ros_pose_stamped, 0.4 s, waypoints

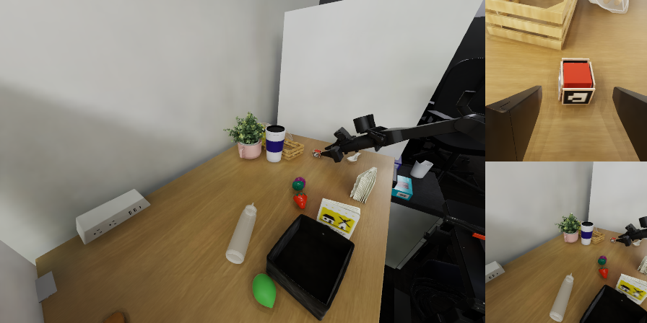R 623 -256 248, 85 -5 -53, -3 -100 4, 56. Camera 491 538 652, 54 -66 -53, -79 -61 -4
pose: {position: {x: 0.6234, y: -0.2560, z: 0.2479}, orientation: {x: 0.875, y: -0.005, z: 0.484, w: 0.026}}
gripper: {position: 0.0563}

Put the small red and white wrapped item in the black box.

pose: {position: {x: 0.6554, y: -0.2587, z: 0.2295}, orientation: {x: 0.873, y: 0.003, z: 0.487, w: 0.026}}
gripper: {position: 0.0561}
